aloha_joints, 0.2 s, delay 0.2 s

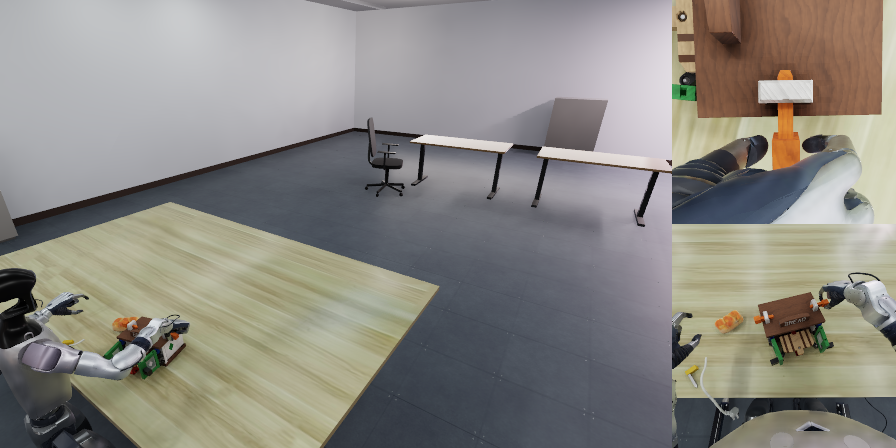R joints -49 -41 41 18 -30 5 33, 389 -113 117, -8 26 -96, 96 27 -1, 25, tips -5 77 134, -2 115 132, -12 81 87, -26 81 86, -39 85 77. L joints 28 15 34 -34 48 -21 -2, 241 247 215, 76 -25 -61, 65 15 75, 41, tips 0 71 135, 0 126 135, 12 82 88, 27 82 88, 40 85 79. Camera -206 -1270 1109, 76 50 -41, 55 -84 0
[0.485, 0.263, 0.586, -0.598, 0.845, -0.372, -0.036, 0.45, 0.000, 0.071, 0.135, 0.000, 0.126, 0.135, 0.012, 0.082, 0.088, 0.027, 0.082, 0.088, 0.040, 0.085, 0.079, -0.860, -0.709, 0.720, 0.321, -0.527, 0.095, 0.568, 0.27, -0.005, 0.077, 0.134, -0.002, 0.115, 0.132, -0.012, 0.081, 0.087, -0.026, 0.081, 0.086, -0.039, 0.085, 0.077]

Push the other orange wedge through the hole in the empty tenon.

[0.485, 0.263, 0.586, -0.598, 0.845, -0.372, -0.036, 0.49, 0.000, 0.071, 0.135, 0.000, 0.126, 0.135, 0.012, 0.082, 0.088, 0.027, 0.082, 0.088, 0.040, 0.086, 0.079, -0.863, -0.717, 0.712, 0.331, -0.523, 0.088, 0.566, 0.33, -0.005, 0.077, 0.134, -0.002, 0.115, 0.132, -0.011, 0.081, 0.086, -0.026, 0.081, 0.086, -0.039, 0.085, 0.077]
